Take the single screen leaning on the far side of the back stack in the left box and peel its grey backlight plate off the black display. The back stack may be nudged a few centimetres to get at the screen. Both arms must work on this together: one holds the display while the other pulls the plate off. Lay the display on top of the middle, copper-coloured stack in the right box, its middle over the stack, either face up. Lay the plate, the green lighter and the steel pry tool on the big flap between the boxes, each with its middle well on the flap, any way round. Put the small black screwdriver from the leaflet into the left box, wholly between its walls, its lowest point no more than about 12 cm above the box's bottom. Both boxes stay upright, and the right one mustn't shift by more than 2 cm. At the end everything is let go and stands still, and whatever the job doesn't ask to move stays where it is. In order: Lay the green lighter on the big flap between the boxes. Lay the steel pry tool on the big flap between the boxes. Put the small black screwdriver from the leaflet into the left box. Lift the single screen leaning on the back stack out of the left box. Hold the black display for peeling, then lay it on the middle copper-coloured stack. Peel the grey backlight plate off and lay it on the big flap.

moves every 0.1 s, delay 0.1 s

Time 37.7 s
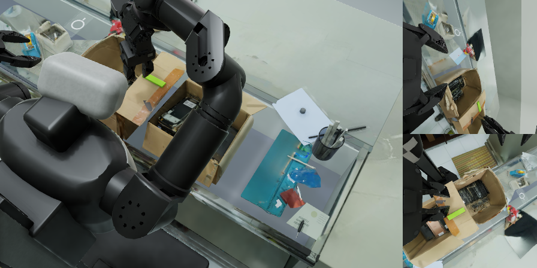C560 R451730433488598515589504545025e507649370 L370735465567560544556499417092e325744378

hold
R504500501e504502498
R518501504501503500500e511503494
R538502508503506500500e521504487
R560505510503510500500e530505481
R577509507502513499500e535508475
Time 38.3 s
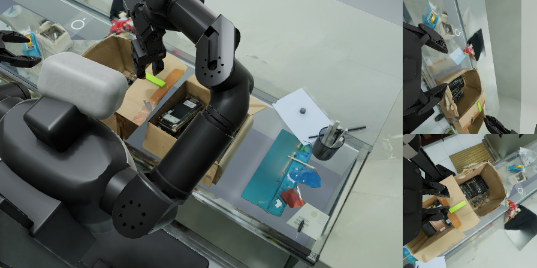C560 R461730436489598519592503540025e513650367 L370735465567560544556499417092e325744378

R592514500502515498500e539512469
R603520490501517499500e543515461
R610526477500518499500e542519455
R614532463499519499500e541522449
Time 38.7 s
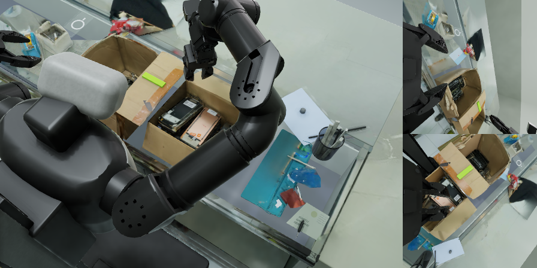C560 R500736435496597524598500519025e528655353 L370735465567560544556499417092e325744378

R611539447497520499500e536526444
R604546432496521500500e531529440
R594552419494520501500e524531437
R580555409493519502500e517531437
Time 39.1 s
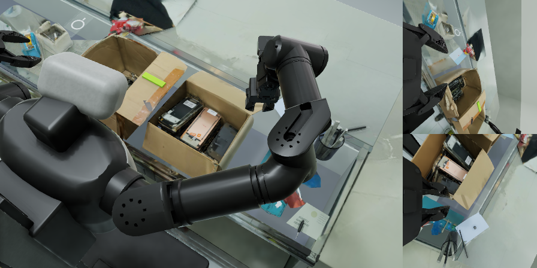C560 R546752413504598520600498491025e542665330 L370735465567560544556499417092e325744378

R564555402493518502500e510531436
R548555400493517503500e503531438
R531553403493516504500e497529444
R518548410493514504500e493526451
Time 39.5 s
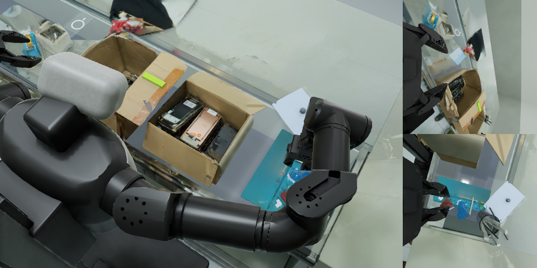C560 R571773374505599510594498466025e546677305 L370735465567560544556499417092e325744378

R508541421494511504500e491522459
R501533436495509504500e490518467
R497524453496506503500e492513477
R497514473498504502500e495507487
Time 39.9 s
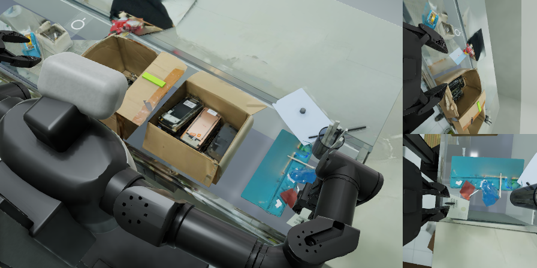C560 R575790342501600500588499452025e542686289 L370735465567560544556499417092e325744378

R498505491e498502495
R500501498
R500500501
hold
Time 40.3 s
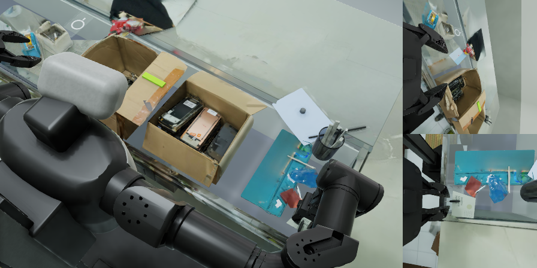C560 R575791339500600500587500451025e541687287 L370735465567560544556499417092e325744378

hold
R500506500
R500512500
R499515498
R498515497
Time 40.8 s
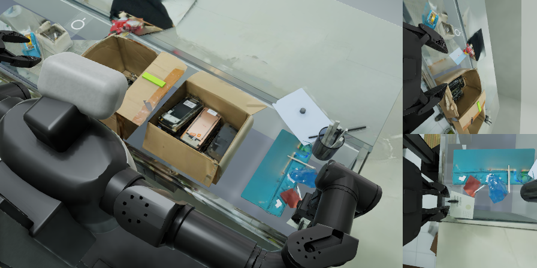C560 R575794340500600501587500450025e542687287 L370735465567560544556499417092e325744378

R498514497
R499515497
R499511498
R499508498
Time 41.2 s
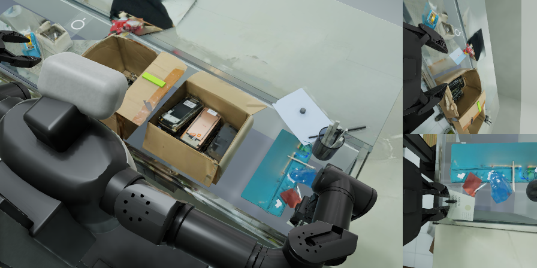C560 R575799340500600501587500450025e542688289 L370735465567560544556499417092e325744378

R500504499500499500474
R499502499500499500474
R499501499500500500483
R499500499500500500492
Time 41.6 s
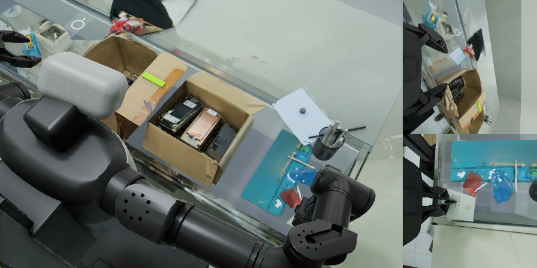C560 R575801340500600500587500451009e542688289 L370735465567560544556499417092e325744378

R499500499500500500492
R499500500500500500492
R499492500
R499484500
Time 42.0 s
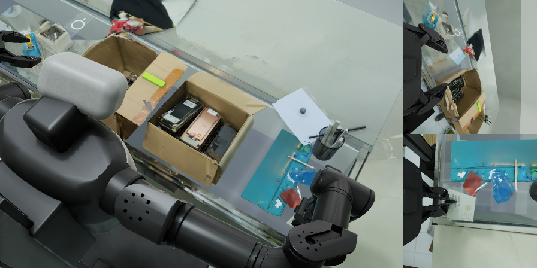C560 R574800339500600500587500451009e542688289 L370735465567560544556499417092e325744378

R500469502
R499458503
R498453505
R495453504
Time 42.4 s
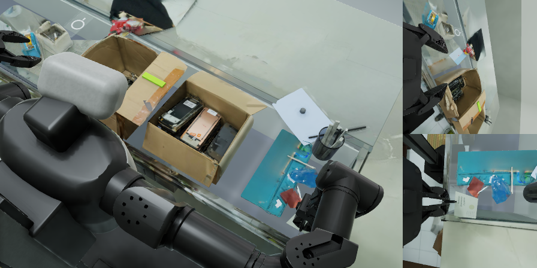C560 R573788338500600498587500451009e541687285 L370735465567560544556499417092e325744378

R491453501
R490462502502501498492
R494474502503501498492
R498487499500500501492
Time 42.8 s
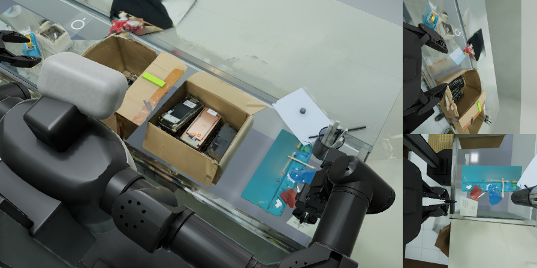C560 R569772338502600501587499450009e539687281 L370735465567560544556499417092e325744378

R495488495500500501492
R492481495498499502492
R487467492498499502492
R478456490498498502492e491457493
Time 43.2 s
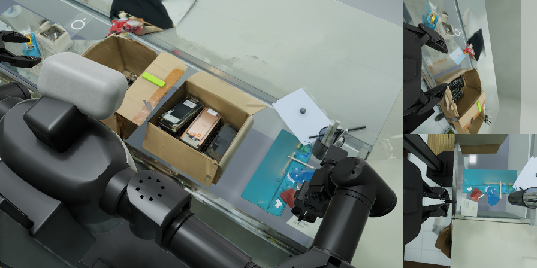C560 R567765337501600502586500449009e536681278 L370735465567560544556499417092e325744378

R470444488498498501492e484444489
R478455493497497499492e488454494
R492479498497497498492e495477501
R498498499
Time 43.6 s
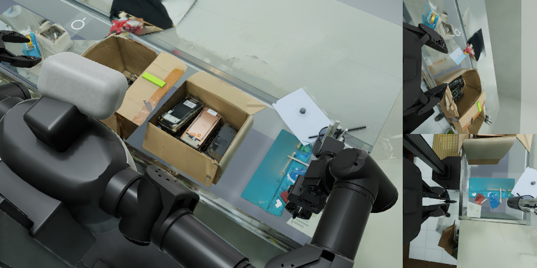C560 R560751335500600501587500451009e533670275 L370735465567560544556499417092e325744378

hold
hold
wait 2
R502500502e500500500
R505501510503500497492e500500501
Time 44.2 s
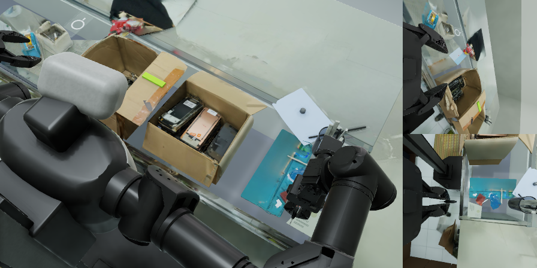C560 R559751335500600500587500451009e533670276 L370735465567560544556499417092e325744378

R510503523506499494492e501501501
R514502535508497492492e502502503
R517499547511495490492e504502505
R518494559515492488492e504502505
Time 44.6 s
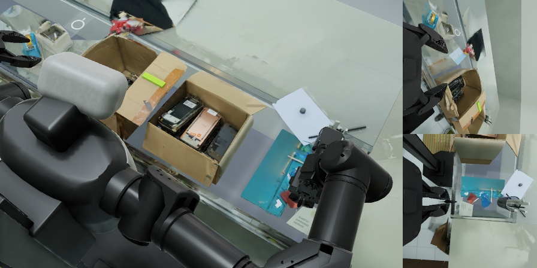C560 R565751346510599509588495453009e534670276 L370735465567560544556499417092e325744378

R516486571518489486492e504503505
R510476580521486485492e504503506
R500465586523482485492e504504505
R488455588524478484492e504504506
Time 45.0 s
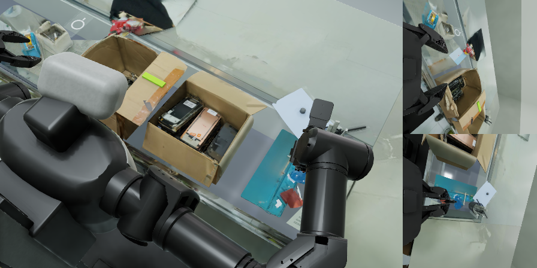C560 R572744376526588539593488465009e535671278 L370735465567560544556499417092e325744378

R473446587524474484492e504505506
R457441579523471485492e504505506
R444438568521470485492e504504505
R435441554519471485492e503504504
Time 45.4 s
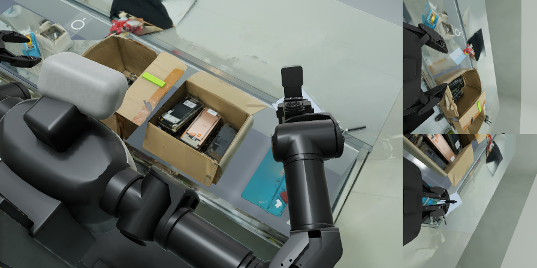C560 R561720411522561576596472495009e537673280 L370735465567560544556499417092e325744378

R430448540516472486492e503504503
R432458526513474488492e502504503
R440467515510478490492e501504501
R455478507507484492492e501503501
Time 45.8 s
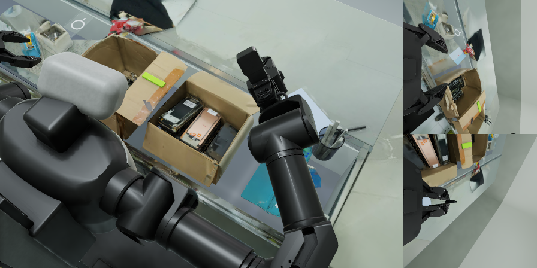C560 R534699426498540591585452523009e538674281 L370735465567560544556499417092e325744378

R472487503504490495492e501502501
R488496501501496498492e500501500
R496499500
hold
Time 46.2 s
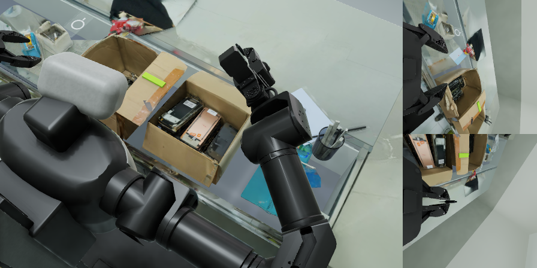C560 R524695427490536593579446530009e538675282 L370735465567560544556499417092e325744378

hold
hold
R502499501501500499492e500501500
R513495504502502496492e500495501
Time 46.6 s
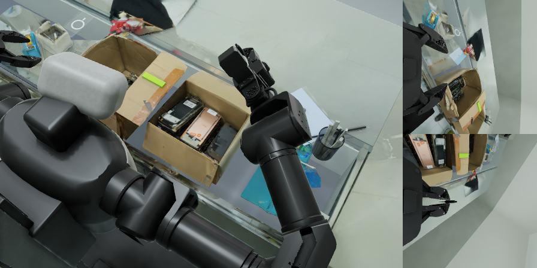C560 R524694427490536593578445530009e538675282 L370735465567560544556499417092e325744378

R526490508503504491492e499487502
R536485513505505486492e498478505
R538481518506504482492e498472510
R535480522506502478492e498468516
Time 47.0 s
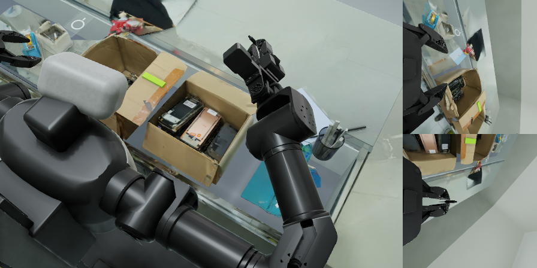C560 R535689432500530595570432522009e538669284 L370735465567560544556499417092e325744378

R524479529506498474492e499466525
R506483537506493473492e500466534
R483491544505487473492e501469545
R460504549504481474492e501475554
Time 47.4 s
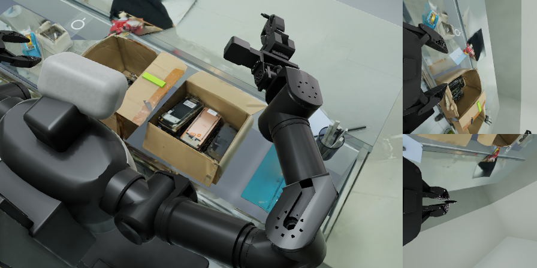C560 R541679445503519598537409516009e537656295 L370735465567560544556499417092e325744378

R436518550503475476492e501483563
R415534545502470479492e501493569
R398547535501467484492e499503572
R389557521500465489492e497514573
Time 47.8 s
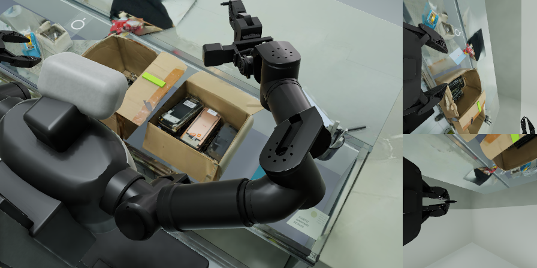C560 R512686463471516594497401516009e537650320 L370735465567560544556499417092e325744378

R386562505499463494492e494523571
R390562491498465498492e491530566
R399557480498468501492e489535558
R409548471498470503492e487537549
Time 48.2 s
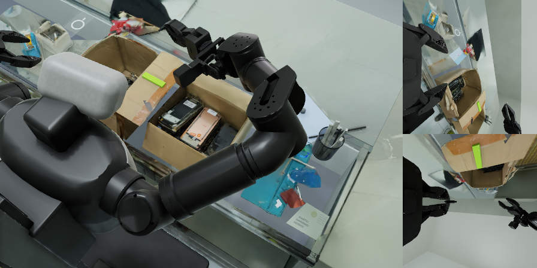C560 R461713461426521563481402509009e533660348 L370735465567560544556499417092e325744378

R425539470498475504492e487535540
R441529473498481504492e488530530
R457519478498486504492e490523521
R475509486499492503492e494514512
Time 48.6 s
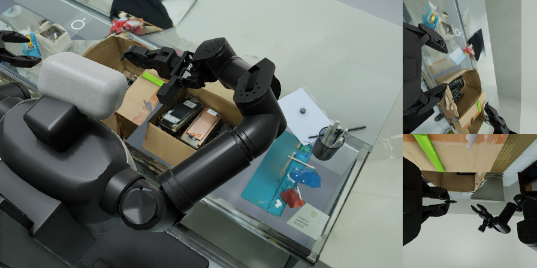C560 R437725451410519540482402507009e529670361 L370735465567560544556499417092e325744378

R491503496500497502492e498506505
R498500500
hold
hold
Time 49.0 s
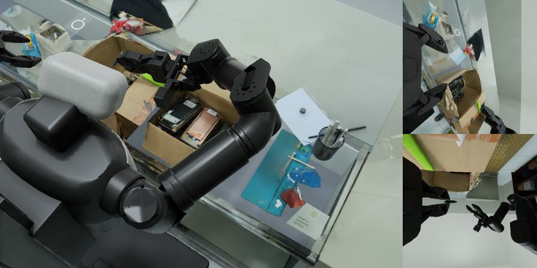C560 R433726449408517536484401506009e528674364 L370735465567560544556499417092e325744378

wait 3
Le499500500
L500499502501502502500e498498502
L500498505503504504500e496496504
L501497508505506506500e494494506
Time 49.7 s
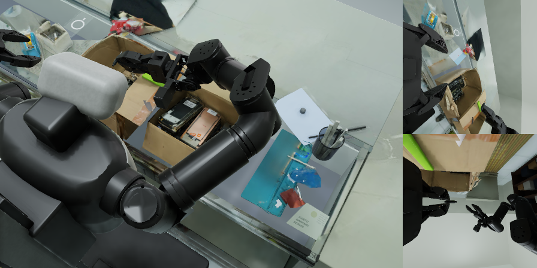C560 R433726448408517535484401506009e528674364 L370734466566561544554502416092e324743379

L502496510506507508500e492492508
L504495512507509510500e489489511
L506494513508511511500e488487512
L508493514509513512500e488485514
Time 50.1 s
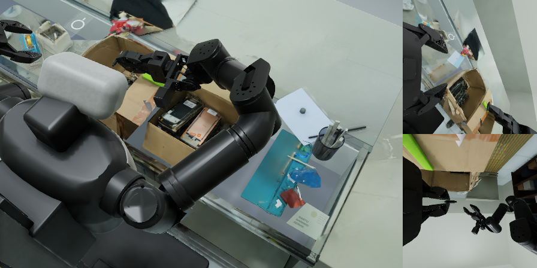C560 R433726448408517535484401506009e528674364 L371732470564564543543516411092e321740382

L510492516510515513500e487484515
L513491516511516513500e487482517
L517491515512517513500e488481517
L521490514513519513500e488479518
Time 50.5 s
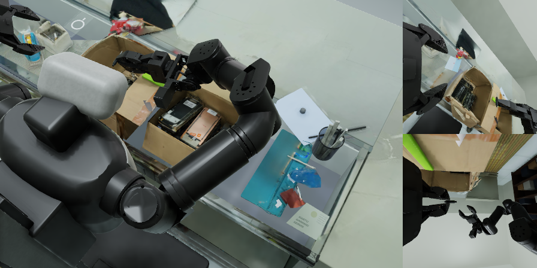C560 R433726448408517535484401506009e528674364 L376728477561569540519537409092e317733388

L524490512513520513500e488477520
L527490510513521512500e490476521
L531491506513523511500e491475522
L533492503512524510500e493474522
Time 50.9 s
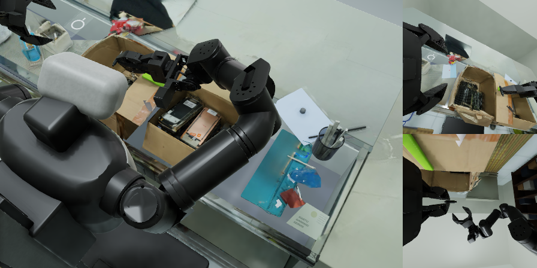C560 R433726448408517535484401506009e528674364 L387723481560572536484555418092e312724396

L535493499512524509500e495473523
L536495494512525508500e496474523
L536497489511526508500e498474523
L535498485510525507500e500473523
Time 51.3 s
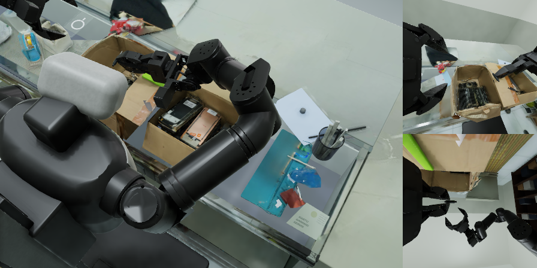C560 R433726448408517535484401506009e528674364 L401720480563573528450565442092e310714405

L534499481509525505500e502474522
L532501477507526504500e504475522
L528503475506525504500e505476522
L525503473505524503500e506477520
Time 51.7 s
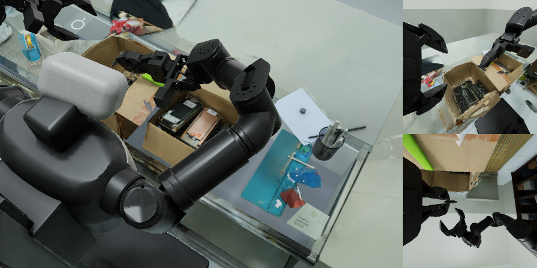C560 R433726448408517535484401506009e528674364 L415719471565574513430566474092e311704413

L522503471504523502500e507478519
L517504472503522502500e508480518
L513504472502520502500e509482516
L511503474502518501500e508483514
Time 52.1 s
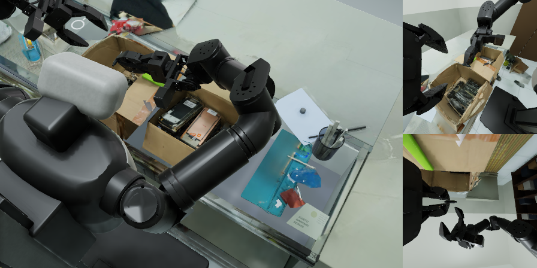C560 R433726448408517535484401506009e528674364 L424720457565576494424565506092e314694421

L508503475501517501500e508485513
L505502478500515501500e508488511
L504502482500512500500e507490509
L502501486500509500500e505492507
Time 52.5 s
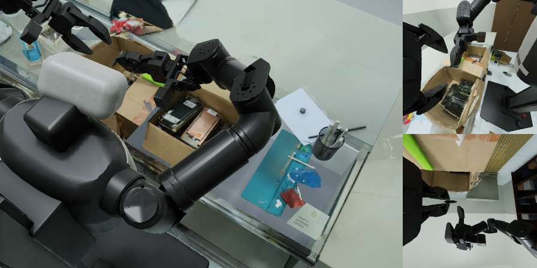C560 R433726448408517535484401506009e528674364 L427721448562576482427564521092e317690426

L501501489500507500500e504494505
L501500494500504500500e503496504
Le502498502
hold
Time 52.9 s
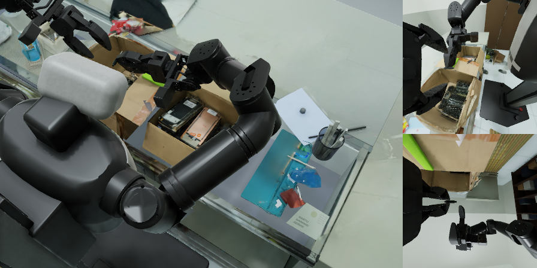C560 R433726448408517535484401506009e528674364 L427721445560577477429564527092e318687427

hold
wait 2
L506507498e502498502
L516521494e505497505
L518525491e505497506
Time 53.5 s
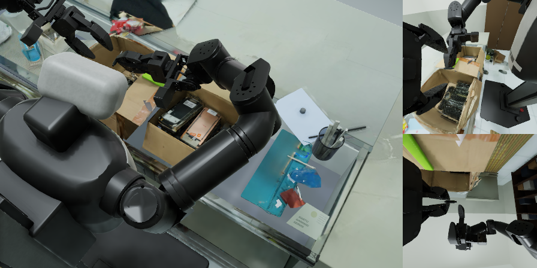C560 R433726448408517535484401506009e528674364 L429723445561576478429565527092e319687428

L508515492e503498504
L501504497
L500501499
hold
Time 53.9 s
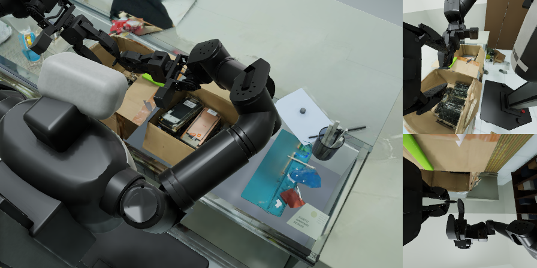C560 R433726448408517535484401506009e528674364 L433728443560576477429564528092e320686429

hold
L500501500500500500460
L500501500500500500460
L500500500500500500460
L500500500500500500460
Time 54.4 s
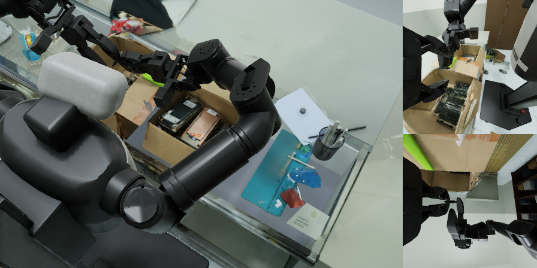C560 R433726448408517535484401506009e528674364 L433728443560576477429564527063e320687429

L500500500500500500460
L500500500500500500460
L500500500500500500469
L500500500500500500484
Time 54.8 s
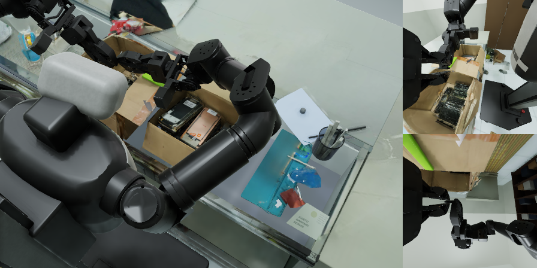C560 R433726448408517535484401506009e528674364 L433728443560576477429565527013e320687429

L500500500500500500492
L500500500500500500492
L500500500500500500492
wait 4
R500500500500500500526
R500500500500500500526
R500500500500500500521
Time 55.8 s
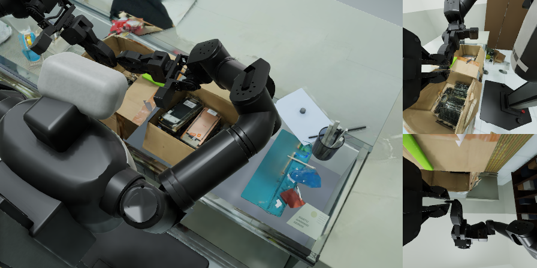C560 R433726448408517535484401506025e528674364 L433728443560576477429565527009e320687429

R500500500500500500508
hold
hold
hold
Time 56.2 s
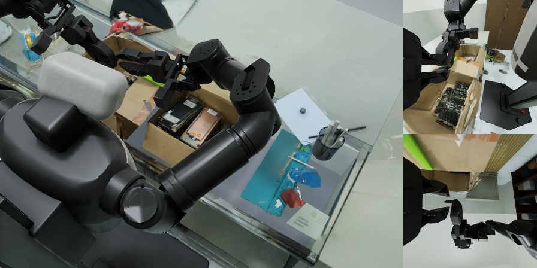C560 R433726448408517535484401506032e528673364 L433728443560576477429565527009e320687429

hold
R515486494500500500540
R531472487500500500540
R525478494501502499540
R509494499500501499523
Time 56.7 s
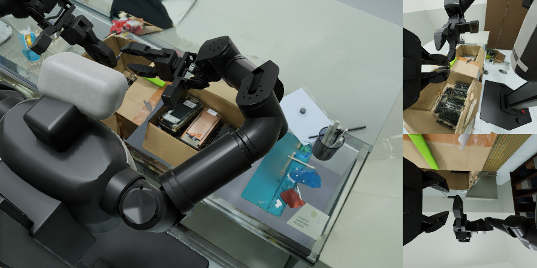C560 R440720446408517535485401506066e531671360 L433728443560576477429565527009e320687429

R500502498499499500511
R501502501
hold
hold
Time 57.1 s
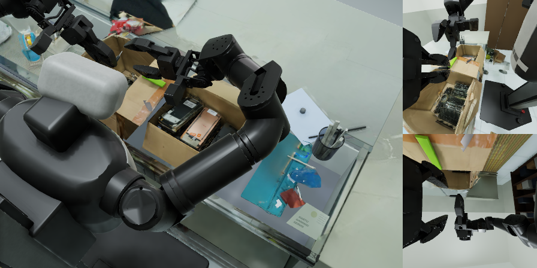C560 R441719445408517535484401506082e531669359 L433728443560576477429565527009e320687429

hold
R499503498500500498500e501497498
R498508495501500492500e501492496
R497514491502499485500e500485493
R499517487504498479500e499478490
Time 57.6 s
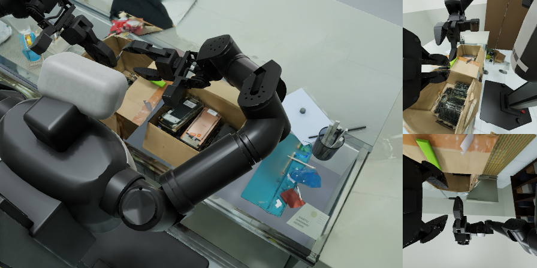C560 R440723444410527535473404505082e531666357 L433728443560576477429565527009e320687429

R502520485505498474500e498473487
R508521484506499471500e497470484
R515519485508499468500e496468481
R522514485509501467500e495467478
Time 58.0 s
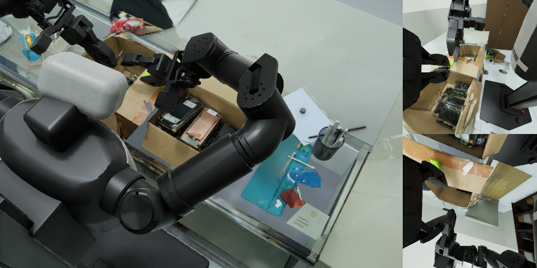C560 R443732439425555537440420498082e530657352 L433728443560576477429565527009e320687429

R527506487511503467500e494468475
R530500487511503468500e493470474
R531493488511504471500e492472475
R531487489512505474500e492475475
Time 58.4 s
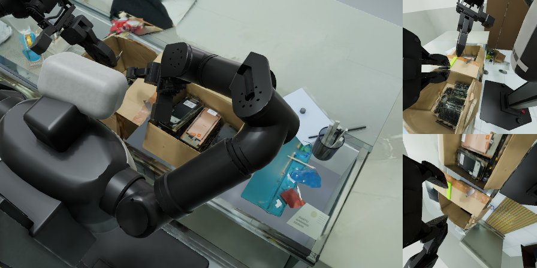C560 R455735435459577550410457493082e528645343 L433728443560576477429565527009e320687429

R528485489511505477500e493479476
R522485489509504482500e494484480
R516487491507503487500e495488484
R510491494504502493500e497493490
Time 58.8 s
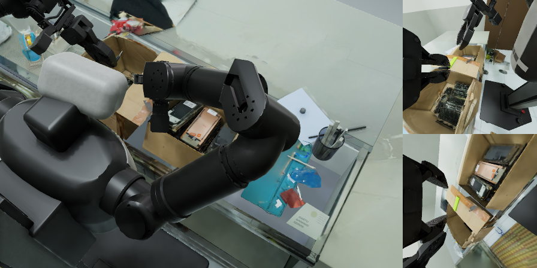C560 R466729431487577563401487495082e525637335 L433728443560576477429565527009e320687429

R504496497502501497500e499497495
R502499500
hold
hold
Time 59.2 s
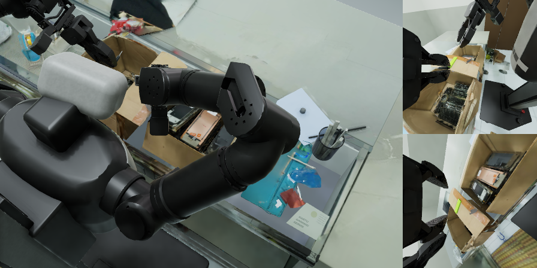C560 R467728430491575565400492496082e525636333 L433728443560576477429565527009e320686429

hold
L499514503502501505492e505496505
L495547509506503517492e518487517
L487583515510505529492e534480530
L479601516514509536492e548481537
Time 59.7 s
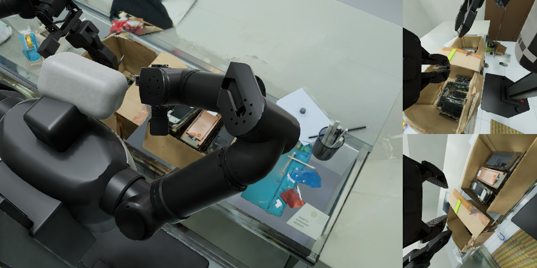C560 R468728430491575565400492496082e525636333 L431740446547587482420550534009e325683434

L475597515516512535492e556487537
L479577510514513528492e553494530
L485549505508510518492e537499518
L494521501503505507492e517501508
